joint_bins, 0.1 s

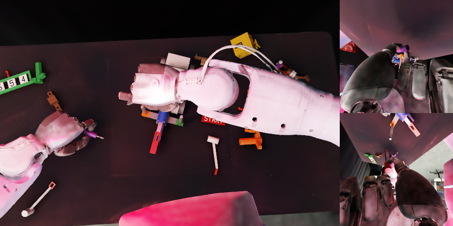R joints 100 -34 -9 100 -110 5 9, 424 78 262, 18 33 -93, -49 -78 -38, 15, tips -48 -77 196, -45 -100 196, -28 -75 101, -8 -76 93, 11 -84 84. L joints 88 -73 -30 98 -109 -22 15, 385 243 84, 7 -31 -95, 88 -42 21, 13, tips -44 84 192, -44 105 191, -28 79 97, -7 80 91, 12 87 82. Camera 240 24 946, 20 -2 -98, -11 -99 0

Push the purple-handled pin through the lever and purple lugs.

130 128 128 131 129 132 130 0 128 128 128 128 128 128 128 128 128 128 128 128 128 128 128 126 130 127 130 125 125 122 0 128 128 128 128 128 128 128 128 128 128 128 128 128 128 128
